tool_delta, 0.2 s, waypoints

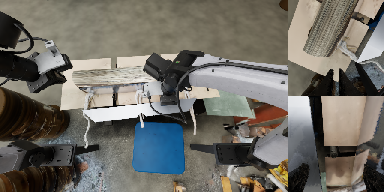R 93 499 194, 1 99 12, -10 -12 99, 76. L -285 361 195, 21 95 25, 49 12 -86, 11. Camera 1065, 0 94 35, 100 0 0

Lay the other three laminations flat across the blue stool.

R558451501510499502501 L500500500500500500499
